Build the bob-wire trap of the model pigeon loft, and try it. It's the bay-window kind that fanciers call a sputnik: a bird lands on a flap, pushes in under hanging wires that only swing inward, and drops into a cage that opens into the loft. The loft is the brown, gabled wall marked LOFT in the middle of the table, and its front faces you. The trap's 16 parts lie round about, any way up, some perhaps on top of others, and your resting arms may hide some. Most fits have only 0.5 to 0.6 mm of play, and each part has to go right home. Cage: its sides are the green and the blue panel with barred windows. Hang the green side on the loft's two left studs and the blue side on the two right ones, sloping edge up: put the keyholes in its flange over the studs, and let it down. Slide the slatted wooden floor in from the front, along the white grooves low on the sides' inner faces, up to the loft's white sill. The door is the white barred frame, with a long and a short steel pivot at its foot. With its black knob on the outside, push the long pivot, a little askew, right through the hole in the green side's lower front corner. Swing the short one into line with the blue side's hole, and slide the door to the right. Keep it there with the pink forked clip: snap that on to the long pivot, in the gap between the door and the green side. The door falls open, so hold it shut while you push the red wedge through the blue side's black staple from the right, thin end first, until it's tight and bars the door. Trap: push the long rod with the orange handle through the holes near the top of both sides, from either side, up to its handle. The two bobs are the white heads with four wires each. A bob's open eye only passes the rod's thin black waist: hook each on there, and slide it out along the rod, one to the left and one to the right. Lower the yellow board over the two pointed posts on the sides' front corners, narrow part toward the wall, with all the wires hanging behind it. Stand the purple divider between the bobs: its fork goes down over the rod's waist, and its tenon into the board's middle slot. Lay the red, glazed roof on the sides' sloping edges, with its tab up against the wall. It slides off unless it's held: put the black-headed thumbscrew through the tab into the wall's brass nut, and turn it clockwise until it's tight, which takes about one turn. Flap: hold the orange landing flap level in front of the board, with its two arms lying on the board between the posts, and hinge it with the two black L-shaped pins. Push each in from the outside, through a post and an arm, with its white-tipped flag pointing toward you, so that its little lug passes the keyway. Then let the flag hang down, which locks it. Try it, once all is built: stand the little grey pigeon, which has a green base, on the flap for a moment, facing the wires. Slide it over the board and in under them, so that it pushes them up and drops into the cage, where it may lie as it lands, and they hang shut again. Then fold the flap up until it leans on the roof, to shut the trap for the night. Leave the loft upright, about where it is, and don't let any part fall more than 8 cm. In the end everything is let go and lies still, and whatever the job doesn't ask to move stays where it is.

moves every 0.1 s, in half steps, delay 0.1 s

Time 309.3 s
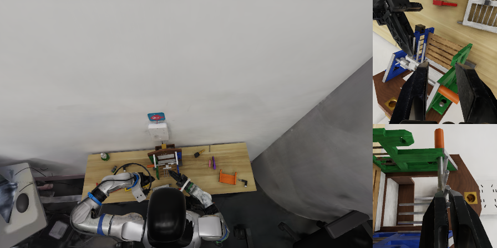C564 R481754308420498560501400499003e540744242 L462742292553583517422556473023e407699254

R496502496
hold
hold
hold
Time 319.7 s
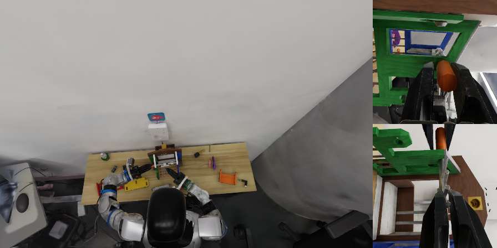C564 R478754311420498560502400500003e538745245 L458755315592501540501400500015e419730262

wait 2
R492500498
R486500497
R481500497
R481500497
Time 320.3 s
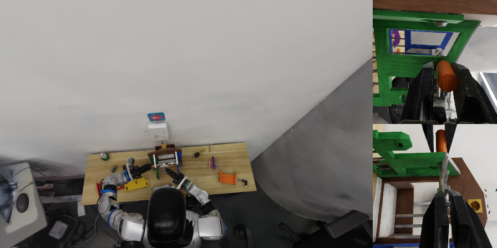C564 R476754311420498561501400499003e537745245 L458755315592501540501400500015e419730262

R485502499
R485502499
R483502498
R485502499
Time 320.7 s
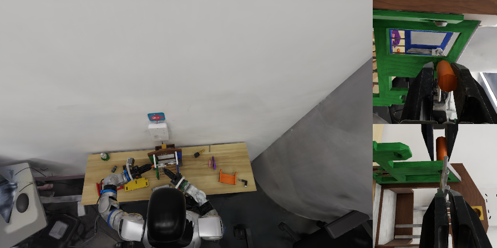C564 R473754310420498560502400499003e535746245 L458755315592501540501400500015e419730262

R491500500
hold
hold
hold
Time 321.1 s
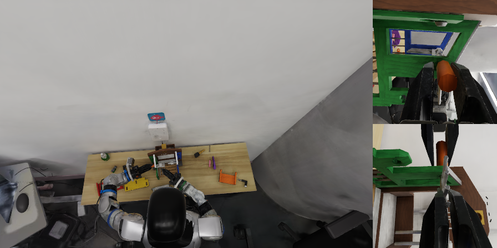C564 R472754310420498560501400499003e535746245 L458755315592501540501400500015e419730262

R498500499499498497514
R498500499499498497512
R500500500500498500508
hold
hold
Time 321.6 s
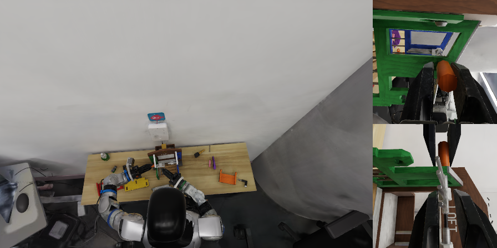C564 R472755310420499560500400499014e535746245 L458755315592501540501400500015e419730262

hold
R511500492
R518500487
R522498482
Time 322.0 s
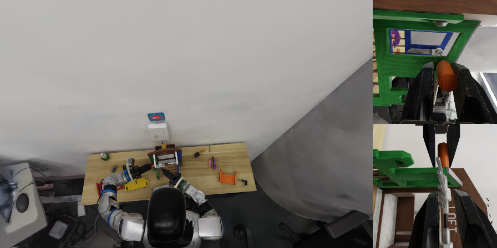C564 R473755308419500559500400500014e536745245 L458755315592501540501400500015e419730262

R517496488
R515496492
R517498493
R518498491
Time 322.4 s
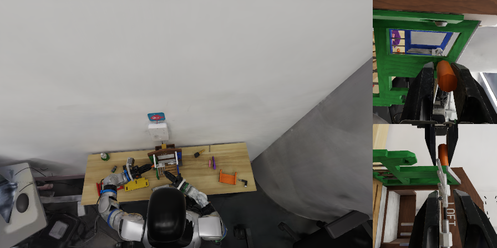C564 R475755307419499559501400500014e538745243 L458755315592501540501400500015e419730262

R518498491
R517496493
R513496497
R509498500
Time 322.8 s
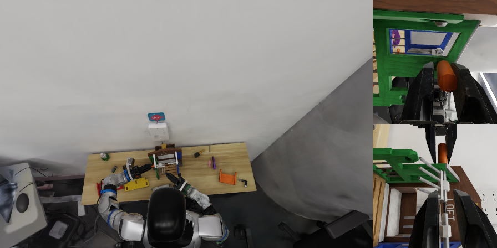C564 R477755305419499559501400499014e540744241 L458755315592501540501400500015e419730262

R506498501
R504500500
R504500500
R504500502
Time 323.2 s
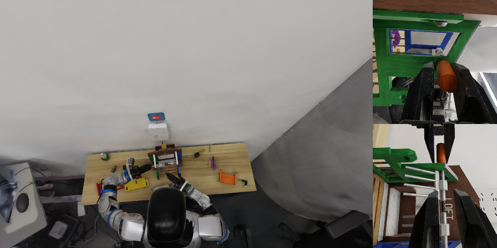C564 R478755305419499559501400499014e540744241 L458755315592501540501400500015e419730262

R504500502
hold
hold
hold
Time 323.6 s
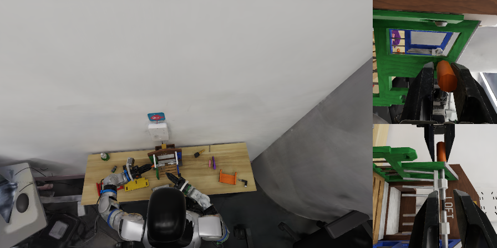C564 R478755305419499559501400500014e540744241 L458755315592501540501400500015e419730262

hold
hold
hold
hold
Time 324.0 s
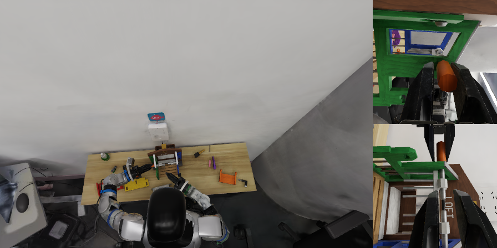C564 R478754305419499559501400499014e540744241 L458755315592501540501400500015e419730262

hold
hold
L500500500500500500514
L500500500500500500511
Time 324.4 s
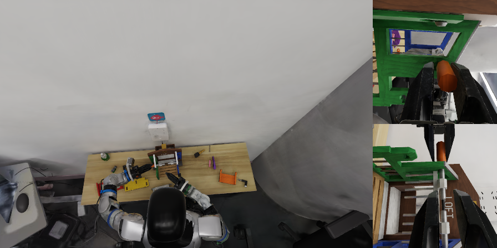C564 R478754305419499559501400499014e540744241 L458755315592501540501400500016e419730262

L500502500500500500508
hold
L500504500
L498506499
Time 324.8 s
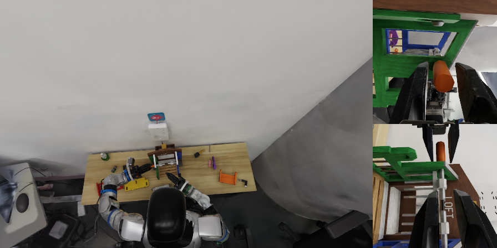C564 R478754305419499559501400499014e540744241 L459755315592499539500400500024e419730262

L483506494
L472506488
L468506484
L475502488
L479504489
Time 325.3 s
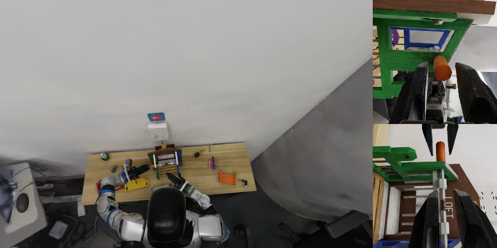C564 R478754305419499559501400500014e540744241 L454755313592499539499400499024e418729262

L480506490
L480506490
L480504490
L482504491
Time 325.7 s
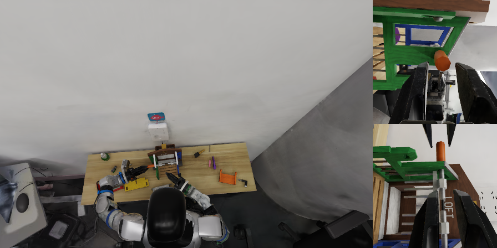C564 R478755305419499559501400500014e540744241 L451755312592499539499400500024e418728262

L482506491
L487506494
L490504497
L494502499
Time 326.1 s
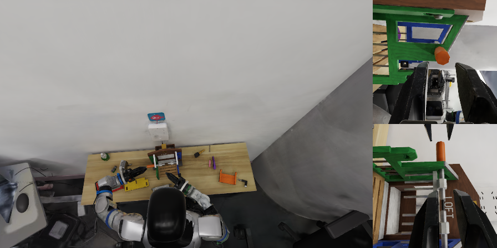C564 R478755305419499559501400500014e540744241 L450755311592499539499400500024e417727262

L494502499
L496504498
L496504498
L496502498
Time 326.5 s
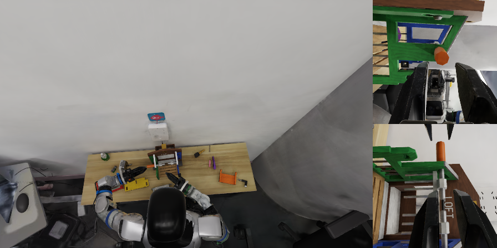C564 R478755305419499559501400500014e540744241 L450755311592500539500400500024e417727262

hold
hold
hold
hold
L492508494505504513540
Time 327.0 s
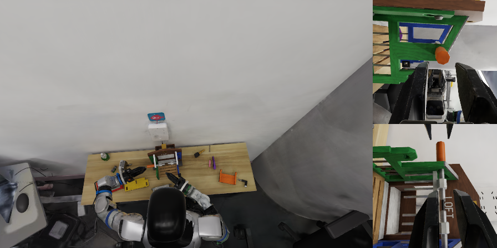C564 R478755305419499559501400500014e540744241 L449755311592500539500400500024e417727262

L483514489510508525540
L470526480522518545534
L463534475530526557516
L456542471536532567506
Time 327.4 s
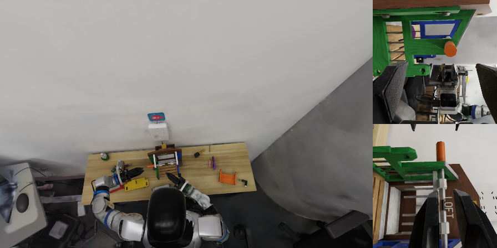C564 R478755305419499559501400500014e540744241 L443760308593522531527405486070e414723260

L458544472540538569500
L460546473540542569500
L461546474540546567500
L463548475540548567500
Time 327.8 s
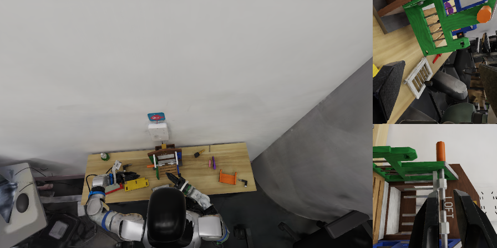C564 R478755305419499559501400500014e540744241 L436767303583553517554428456070e411719258

L462548477540550567500
L461546479539552566500
L462544481537554565500
L462542481533556563500
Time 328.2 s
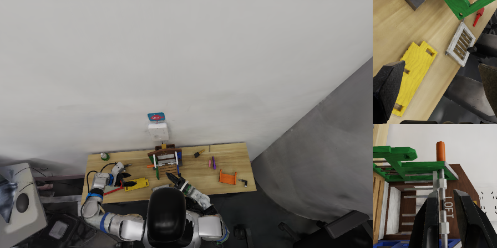C564 R478755305419499559501400500014e540744241 L430774299564576509558459430070e409716256

L462540481531558563500
L466534483527554558500
L467526486524548555500
L476518490518538540500
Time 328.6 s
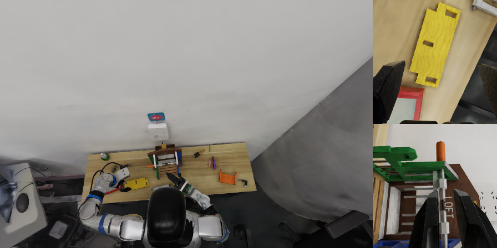C564 R478755305419499559501400500014e540744241 L424780295533594506538492408070e408712254

L484512492514530529500
L490506497508516515500
L495502502504506509500
L497500505
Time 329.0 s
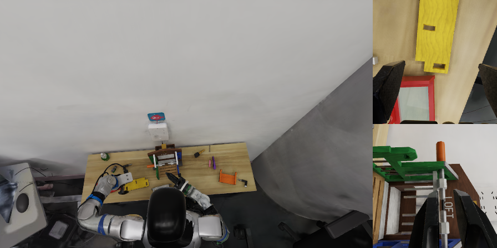C564 R478755305419499559501400500014e540744241 L423781293525597507529499404070e408710253

L497500505
L497500505
L497500505
L497500505
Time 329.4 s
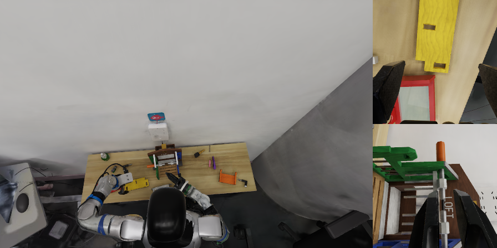C564 R478755305419499559501400500014e540744241 L423781294524597507529500404070e408711253

L498498504
hold
L503520508502504501500
L505540513500508500500
L505554512499510502500
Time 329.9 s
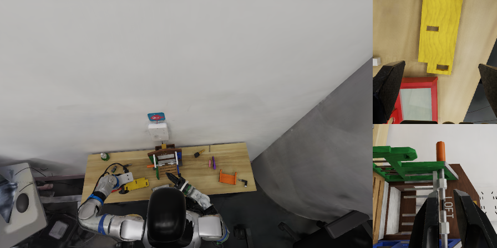C564 R478755305419499559501400500014e540744241 L424784296525596509528501404070e409713254

L504554502497508501500
L499546497498506504500
L500530496
L502524496
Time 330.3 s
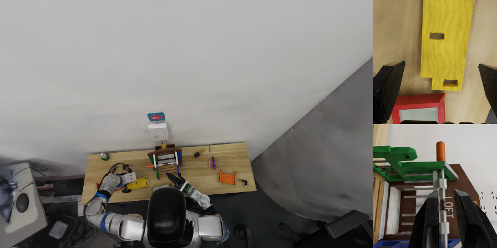C564 R478755305419499559501400500014e540744241 L425792297525597507525501403070e411720257

L504522497
L508522497
L504516497
L504514497
